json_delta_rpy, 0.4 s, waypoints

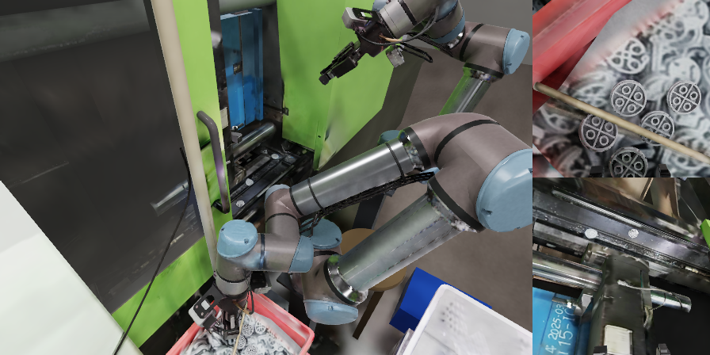R 146 103 519, 65 28 -71, -40 92 0, 38. L 80 601 44, 1 23 -97, -79 60 13, 39. Camera -177 767 780, 47 -60 -64, -79 -62 0

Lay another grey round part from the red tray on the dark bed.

{"right": {"position": {"x": 0.1, "y": 0.2, "z": -0.1}, "rotation": {"roll": 0.0, "pitch": 0.0, "yaw": 0.1}}, "left": {"position": {"x": 0.5, "y": 0.8, "z": -15.1}}}
